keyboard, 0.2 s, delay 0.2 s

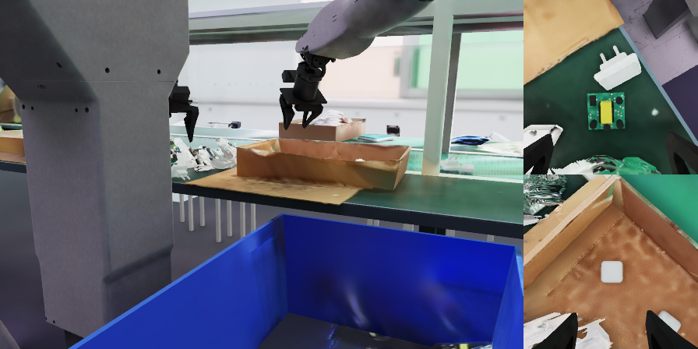R 86 105 1154, -18 85 50, 94 0 33, 49. L -220 137 1119, 16 93 -32, -87 -2 -49, 84. Camera 231, 0 20 98, 100 0 0

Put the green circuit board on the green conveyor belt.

L> d6 f23 s5 k4 e1 l3 x1
